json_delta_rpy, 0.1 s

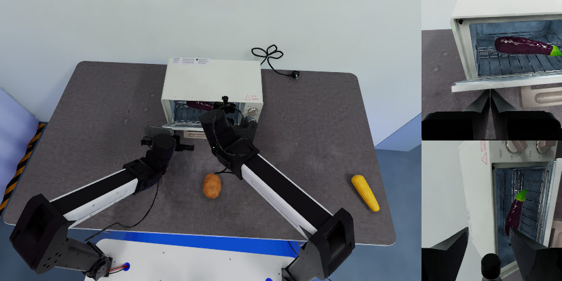R 447 -56 248, 89 2 -45, -45 7 -89, 52. L 421 107 146, 88 -7 -47, -8 -100 -1, 2. Camera 18 -46 865, 47 3 -88, 6 -100 0

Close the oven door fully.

{"left": {"position": {"x": 12.9, "y": -0.2, "z": 7.5}}}
